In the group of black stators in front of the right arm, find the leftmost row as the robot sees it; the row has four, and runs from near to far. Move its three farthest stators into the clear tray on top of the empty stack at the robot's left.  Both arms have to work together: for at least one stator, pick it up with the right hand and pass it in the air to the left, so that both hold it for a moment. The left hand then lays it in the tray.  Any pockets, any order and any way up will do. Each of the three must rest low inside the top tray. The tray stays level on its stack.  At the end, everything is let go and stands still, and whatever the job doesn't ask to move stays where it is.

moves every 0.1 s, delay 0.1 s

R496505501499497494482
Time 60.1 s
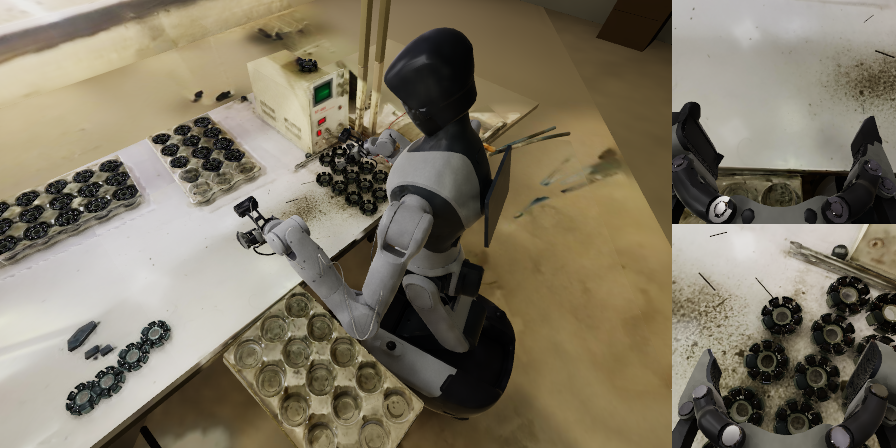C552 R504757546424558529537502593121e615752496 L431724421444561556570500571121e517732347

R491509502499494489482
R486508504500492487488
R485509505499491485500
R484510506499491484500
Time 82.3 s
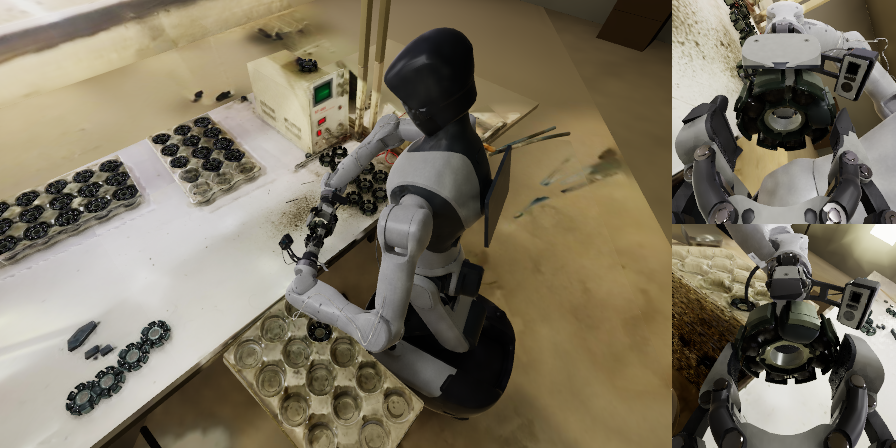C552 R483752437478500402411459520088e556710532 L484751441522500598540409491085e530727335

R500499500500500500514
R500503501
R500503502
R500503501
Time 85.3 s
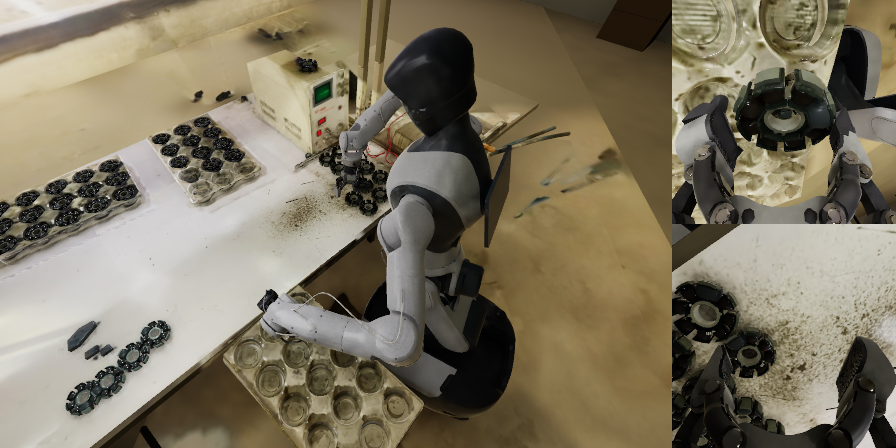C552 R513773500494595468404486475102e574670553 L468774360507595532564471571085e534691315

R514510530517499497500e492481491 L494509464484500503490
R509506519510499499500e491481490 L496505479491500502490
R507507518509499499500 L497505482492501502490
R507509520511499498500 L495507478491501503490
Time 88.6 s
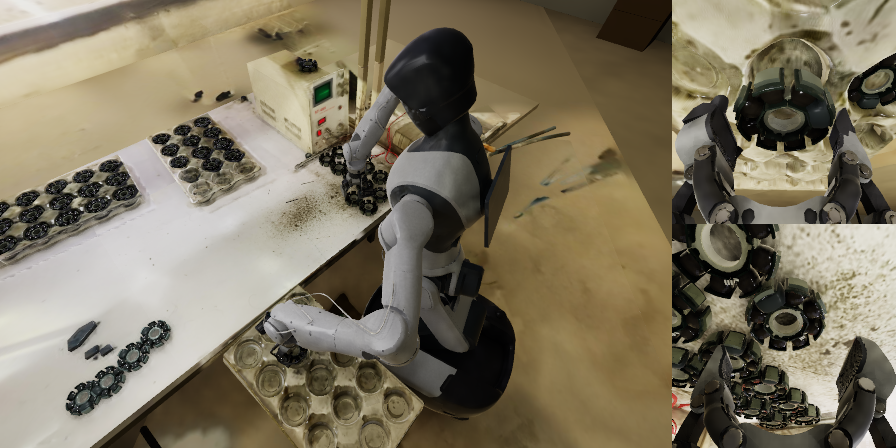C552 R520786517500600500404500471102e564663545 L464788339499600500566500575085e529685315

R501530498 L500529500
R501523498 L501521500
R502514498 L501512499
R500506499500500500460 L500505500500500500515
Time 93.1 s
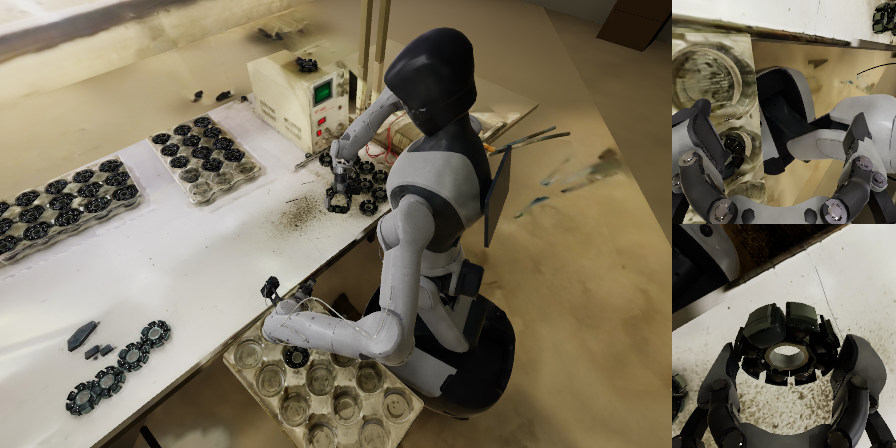C552 R500768474489570429406470486091e564677547 L472768387516566574556432548108e528691316

R486489467483501503490e495528497 L504488532516499496500e495512504
R485488467483501502490 L505488532516499496500e496516505
R486488468483500502490 L504487534517499496500
R485487467483500502490 L504487534516499496500
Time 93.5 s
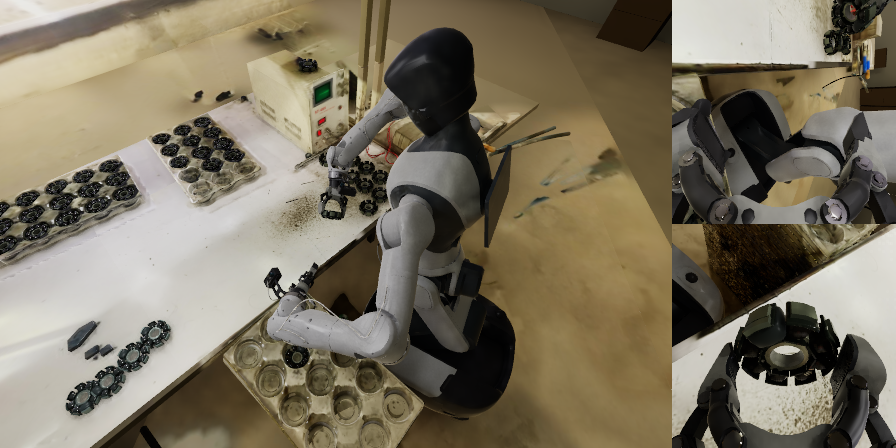C552 R493762460485548414407463495091e560687545 L475761402518542589550418529108e526697318

R486488467483501502490 L504488533516499496500e501527508
R485488466483501502490e491530485 L504487533517499496500e507536511
R486488467483500502490 L503486535517498496500
R486487467483500502490 L503486535517498496500
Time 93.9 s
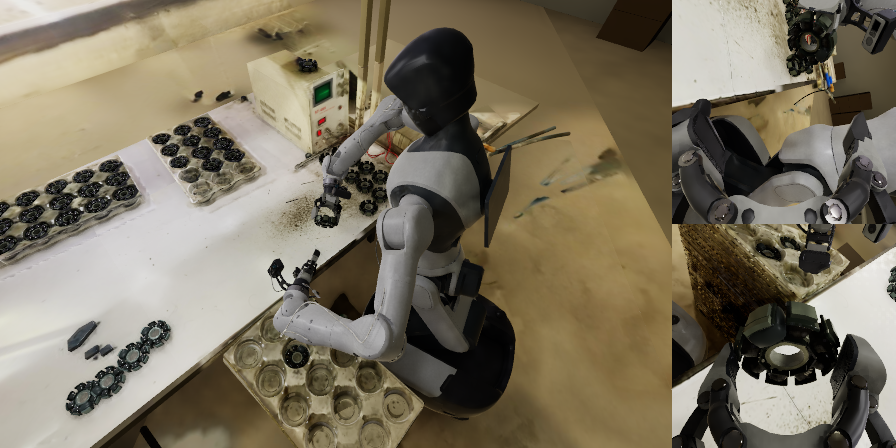C552 R487757448483526405408460505091e556697539 L477756416519520596544411510108e526707322

R486488466483500502490 L504488535515499496500
R486487466483500502490 L505490535512500497500e510538521
R488490465487500502490 L505493536508500498500e512536522
R489492464490500502490 L504494537505499499500
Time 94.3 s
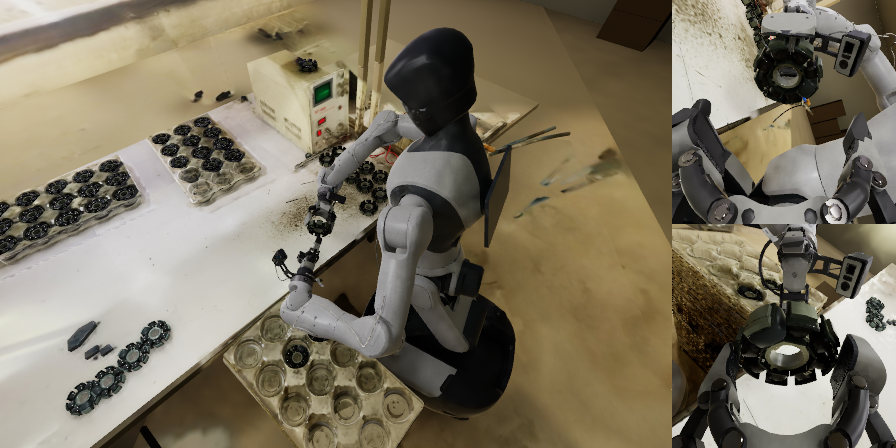C552 R481753438483508402410459513091e552705531 L479753428518504598540409496108e528718328

R495494476493500501490e496516483 L502496522502500500460
R499497489497500500490e501509494 L502498508501500501460
L500501501500500500460
L500501500500500500460
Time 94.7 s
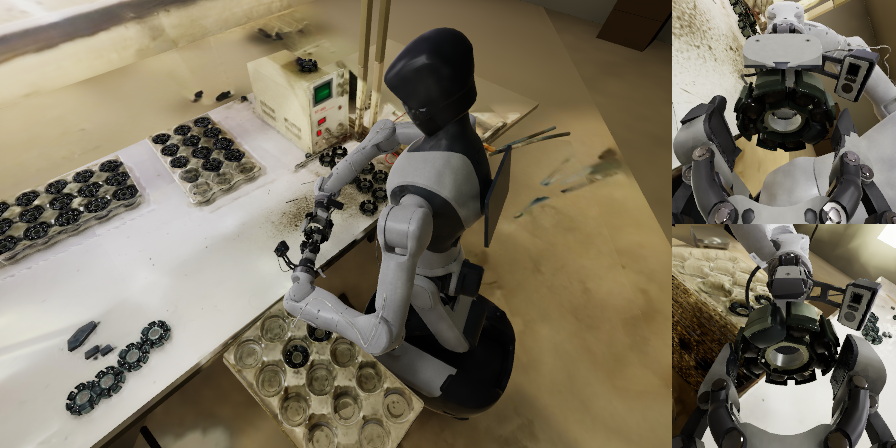C552 R479752430483501402410459516091e550710525 L480751435517500598540409493088e529723332

L500501500500500500460
L500500500500500500460
L500500500
L501501500
R500499500499500500514 L501501501
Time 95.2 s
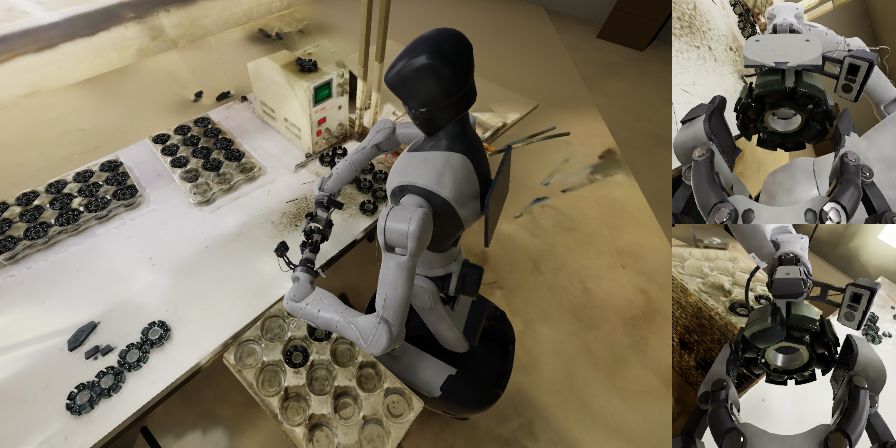C552 R479752430482501402410459516091e550710525 L480751435517500598540409493087e529723332

R500499500499500500513
R500499500500500500511
R501503500
R501503500
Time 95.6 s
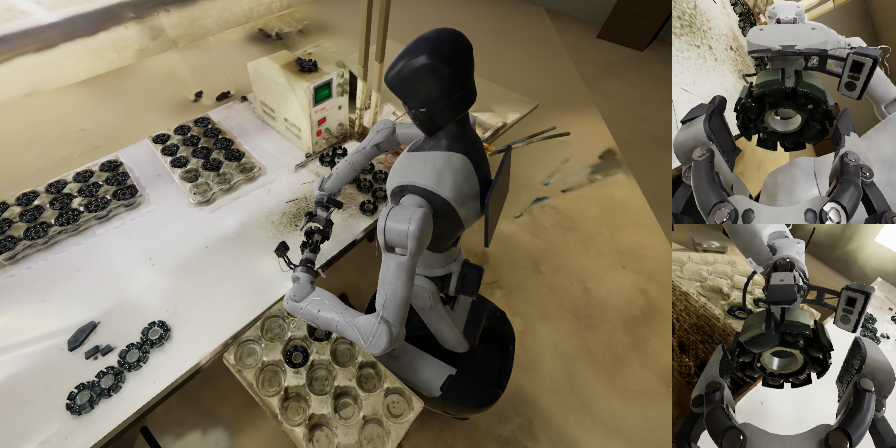C552 R479750430482499402410459517102e550710525 L480752435517500598540409493087e529723332

R501504501
R501504501
R503503510 L497500488498500501490
R505503520 L494501476497500501490
R505504528 L490504468493500502490e503488490
R506504530 L489508466489500503490e503488490
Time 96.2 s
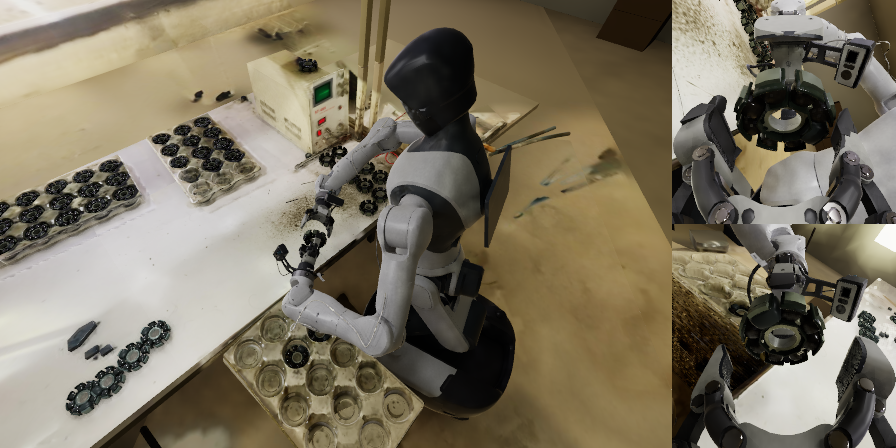C552 R480750436482499402410459517102e552709528 L479753428519505598541409497087e529719329

R506504531 L488508465487500503490
R506504531 L488509465487501503490
R506504531 L489509465487501503490
R506504531 L489508466487500503490
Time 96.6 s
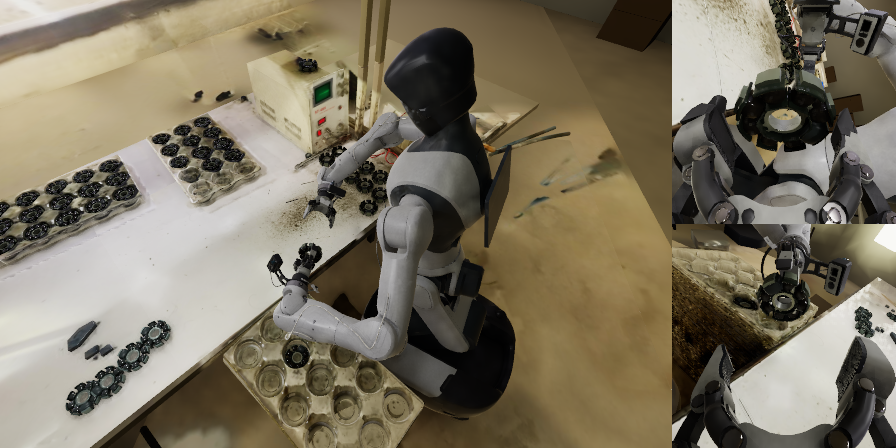C552 R482750446482499402410459517102e555708533 L475756416519521596545411511087e529714325

R504504519e508502508 L489508465487500504490e499483491
R501504508e505504503 L489509465487501504490e499484492
R501503501 L488508465487500503490
R501504501 L488508465486500503490
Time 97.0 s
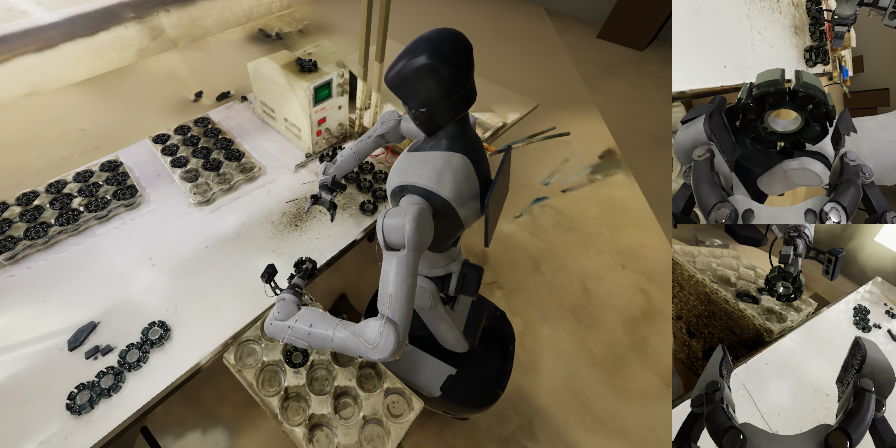C552 R483750452482499402410459516102e557708536 L471760401519541589549418528087e528706321

R501504501 L488508465486500503490
R501503501 L488508465487501503490
R502503500 L489508465487501503490
R502503500 L489507465487500504490e495480495
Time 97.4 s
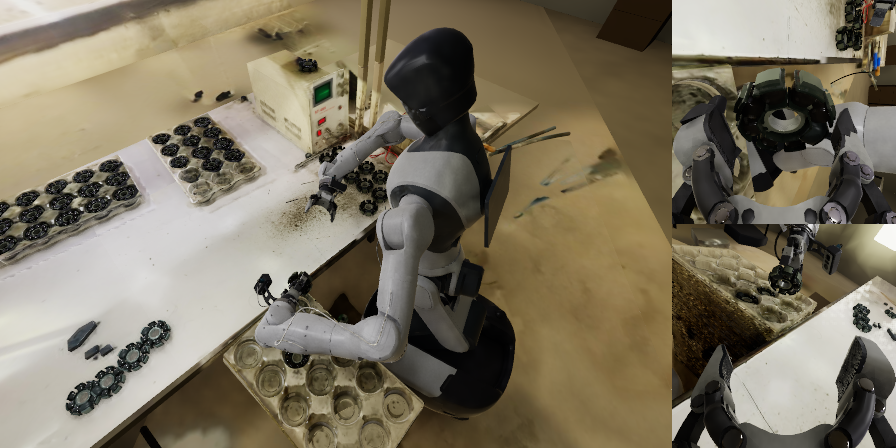C552 R483751452482499402410459517102e558708536 L467763389518556581553425540087e527701319

R501503500 L488507466487500504490e494479495
R501503501 L489508465487501503490
R501503501 L489508465487501503490
R501503500 L489507465487500503490
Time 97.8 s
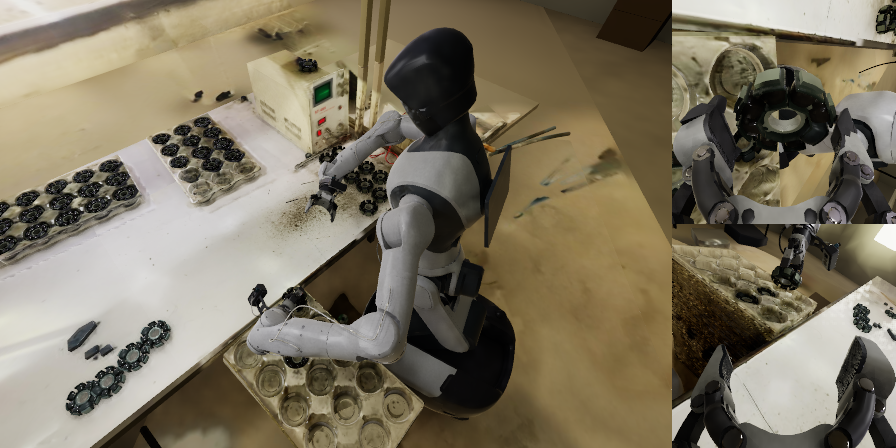C552 R483750452482499402410459517102e558708536 L463766375516571569557436552087e525694318

R501503500 L489506466487500503490
R501503500 L489507466487500503490e494485498
R501503501 L488507466487501504490e493484499
R501503501 L489507464487501503490
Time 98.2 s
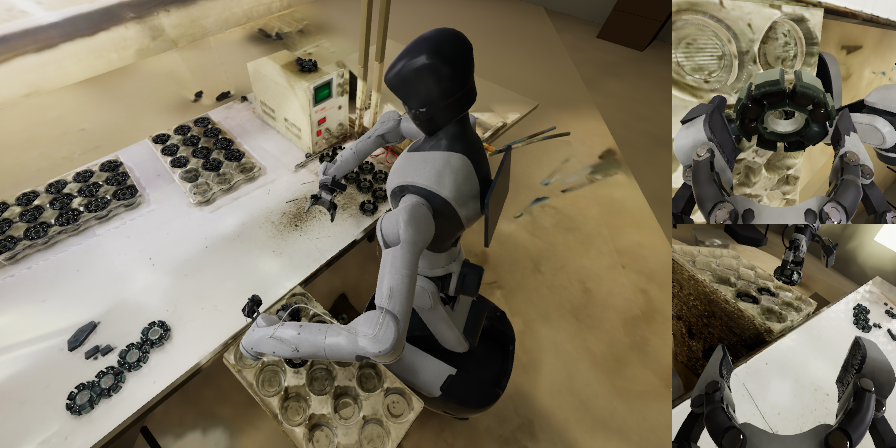C552 R483751452482499402410459516102e558708536 L459769362512583555560450562087e524691317

R502503500 L489507465487500503490
R502503500 L489506465487501503490
R501503500 L489506466487501503490
R501502500 L488506466487501504490
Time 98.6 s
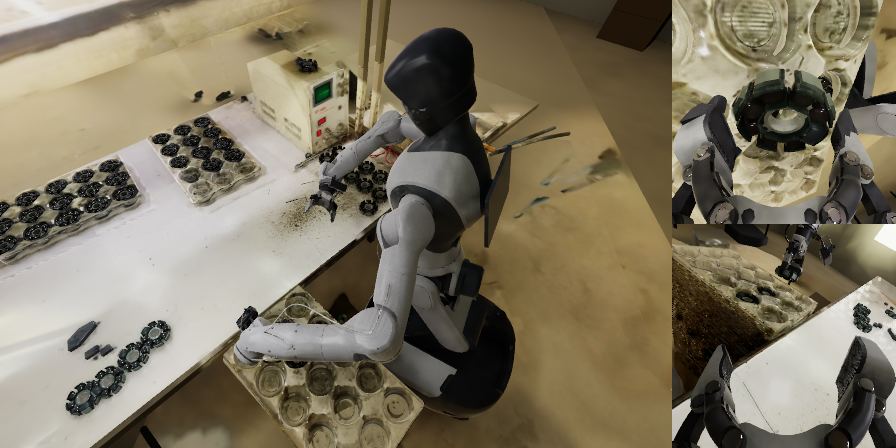C552 R483751452482500402410459516102e558708536 L454773346509593536563467570087e522688317

R501502500 L488507466488500504490
R502502500 L489506466488500503490e493491501
R501502500 L490507465487500503490e492490501
R501502500 L490507465486501503490
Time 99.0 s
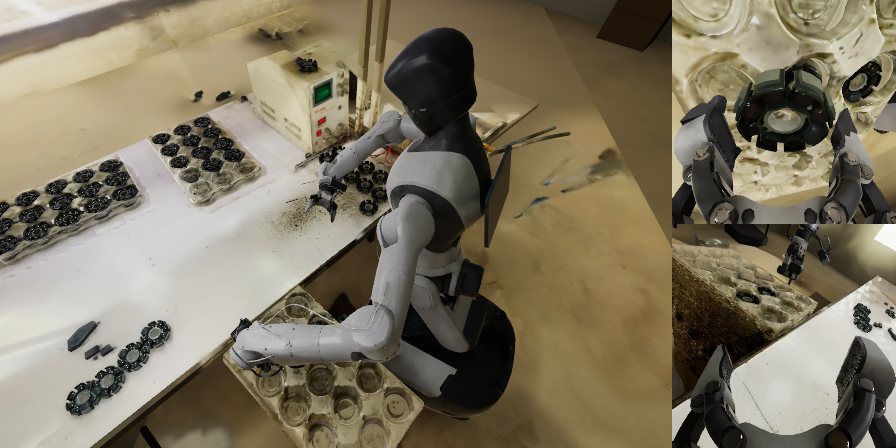C552 R483751452482500402410459516102e558708536 L451776334505597522565480573087e521687318

R501502501 L494504479492500501490
R501502501 L495504483494500501490
R501502501 L494507480493500502490
R501502501 L495507478492500501490
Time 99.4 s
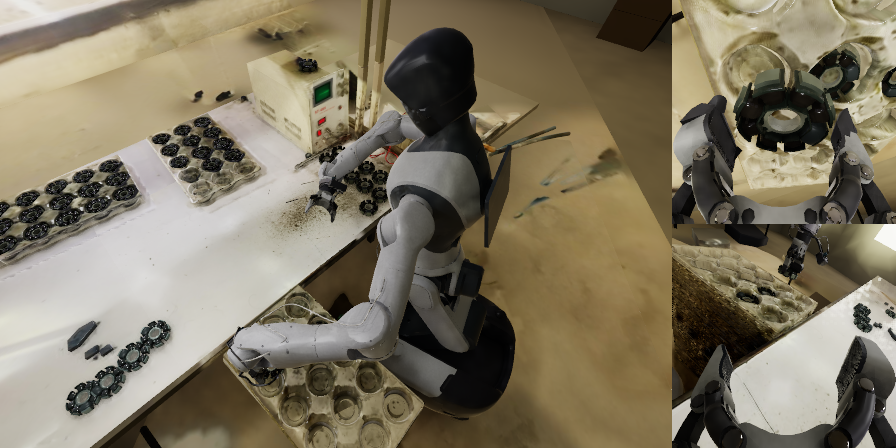C552 R483751452482500402410459516102e558708536 L447778324501600508566493575087e518685318

R501502501 L497504486495500500490
R501502500 L498506491496500501490
L498509493497500501490
L500509494
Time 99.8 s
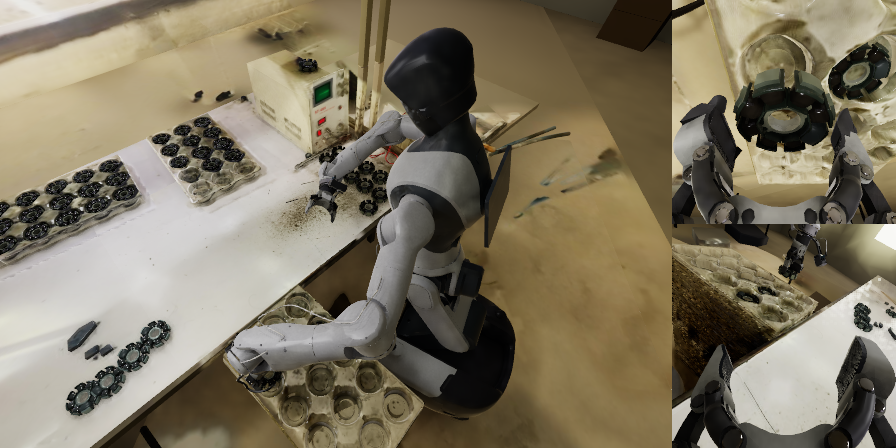C552 R483751452482500402410459516102e558708536 L446781320500600504566497575087e517684319

L499507493498500500490
L499506494
L499505494497500500490
L499505494
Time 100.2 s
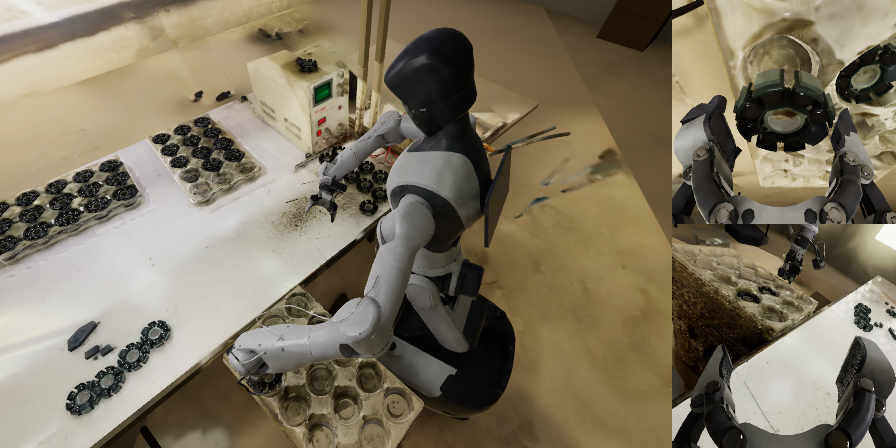C552 R483751452482500402410459516102e558708536 L446784319500600502566499575087e515683320

L500505495
L500504495
L500502496
L499500497
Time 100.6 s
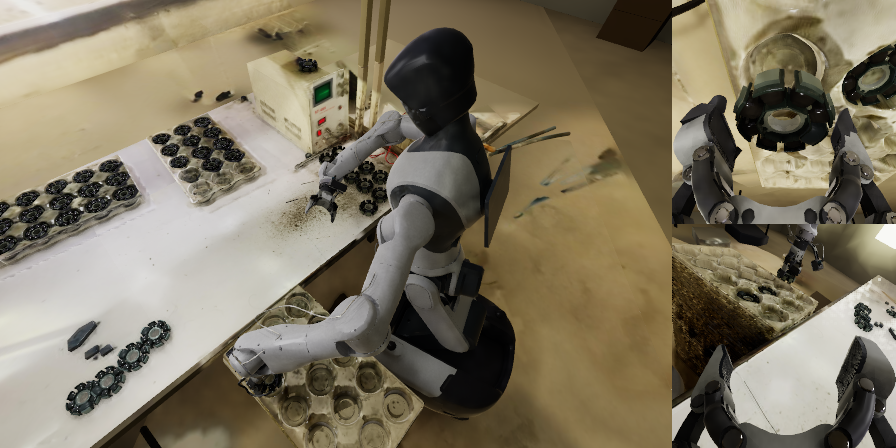C552 R483751452482500402410459516102e558708536 L446785318500600501567500575087e513682320

L499499498
hold
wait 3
L499509499
L499519500
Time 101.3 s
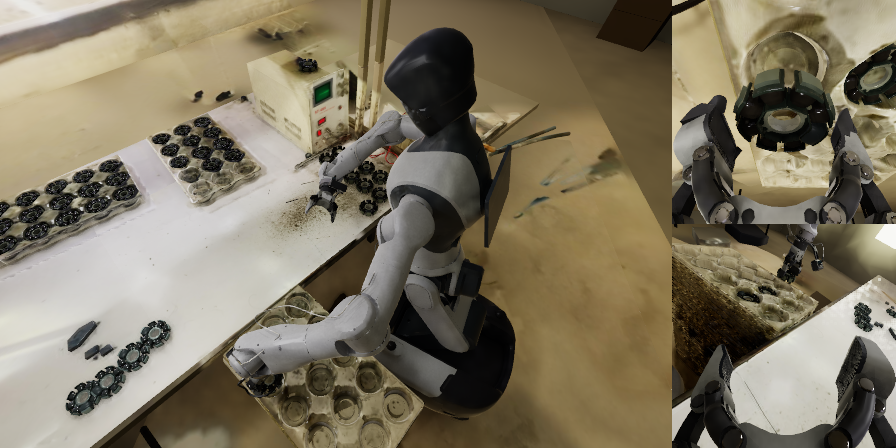C552 R483751452482500402410459516102e558708536 L445786318499600501566500575087e511681321

L502526498
L503529496497500498490
L504522493496501498490
L507515492497502498490
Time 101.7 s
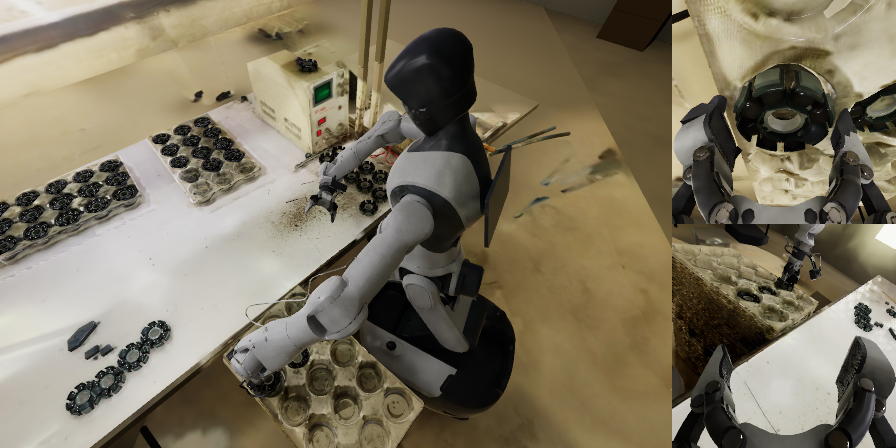C552 R483751452482500402410459516102e558708536 L444795320498600502566500575087e499676329

L505507494499500499514
L502502497499500499512
L500500499500500500511
hold
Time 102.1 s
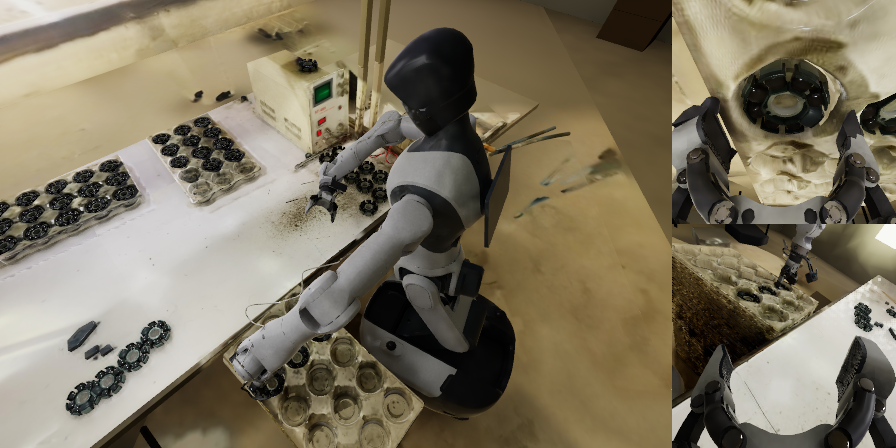C552 R483751452482500402410459516102e558708536 L445798318500600500566500575097e496676332

hold
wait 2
L500488500
L500476500
L497464504
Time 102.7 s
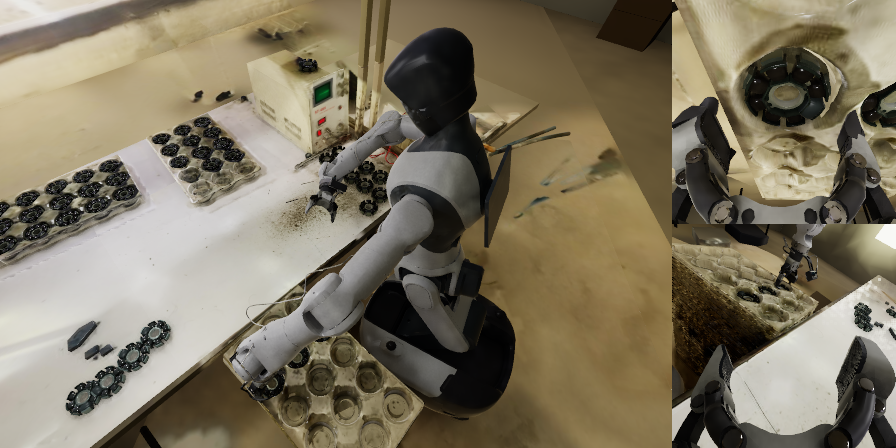C552 R483751452482500402410459516102e558708536 L447793316501600498567501574098e502678328

L494458508502499502500
L488472512504498504500
L490487508503500504500
L499499502
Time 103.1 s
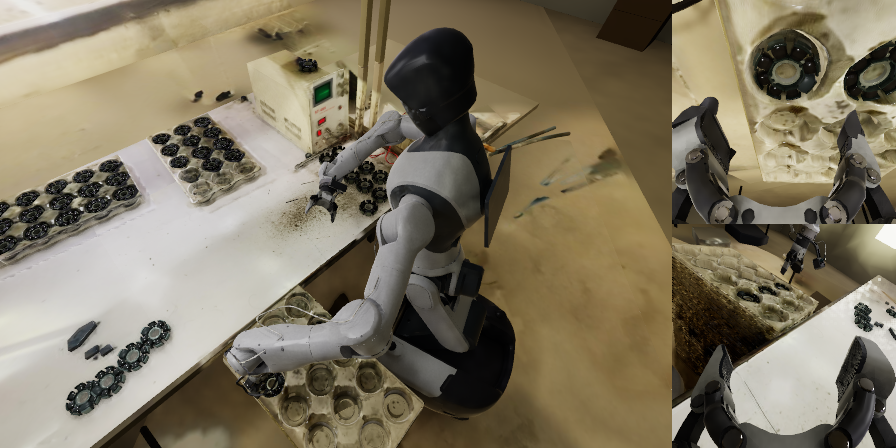C552 R483751452482500402410459516102e558708536 L445783318500600499566501575098e515685319

hold
hold
hold
hold
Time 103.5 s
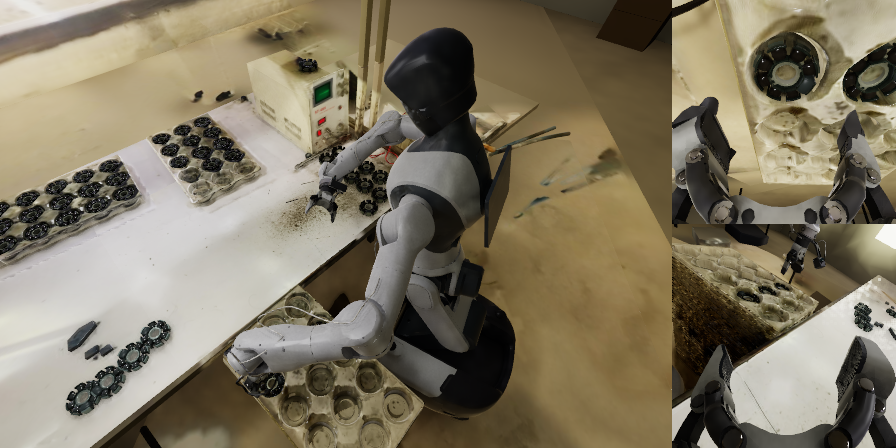C552 R483751452482500402410459516102e558708536 L445783318499600500566501575098e516685319

hold
hold
hold
hold
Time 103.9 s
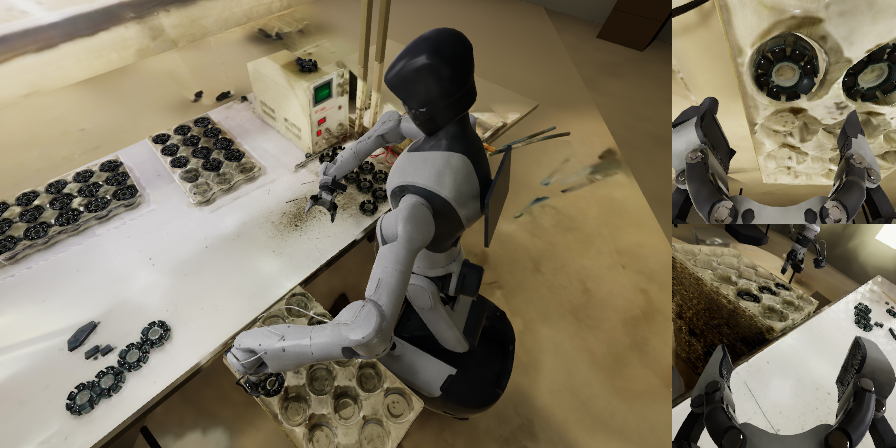C552 R483751452482500402410459516102e558708536 L445783318499600500567501575098e516685319

hold
hold
hold
hold
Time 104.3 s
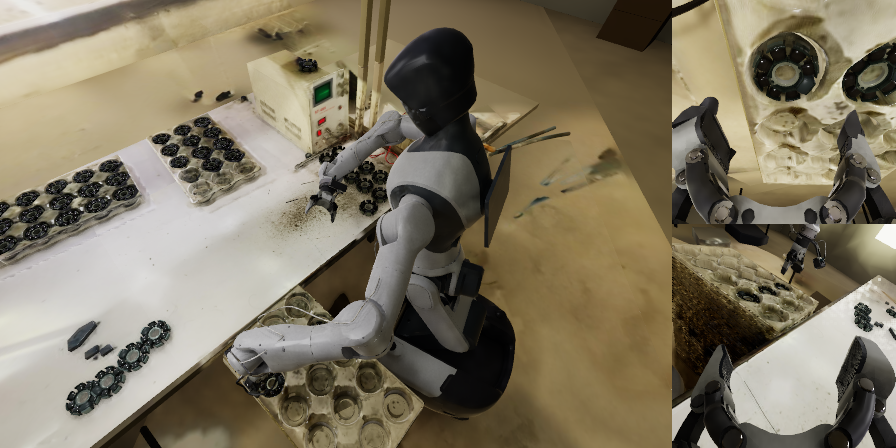C552 R483751452482500402410459516102e558708536 L445783318499600500567501575098e516685319

hold
hold
hold
hold
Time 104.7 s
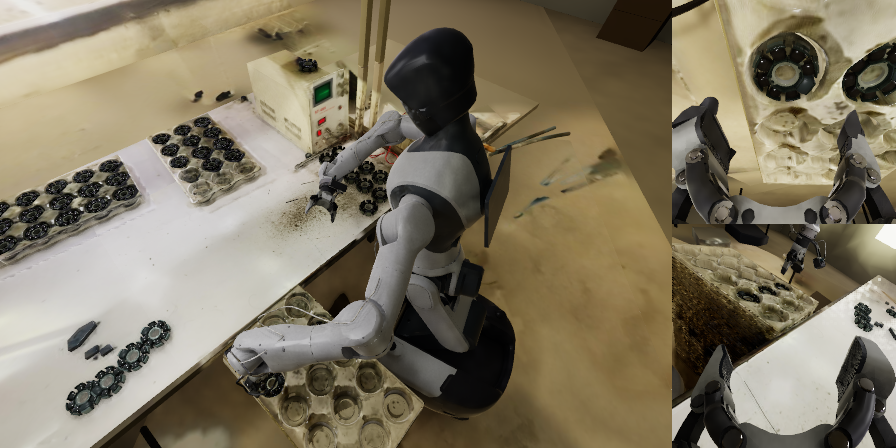C552 R483751452482500402410459516102e558708536 L445783318499600500567501575098e516685319

done
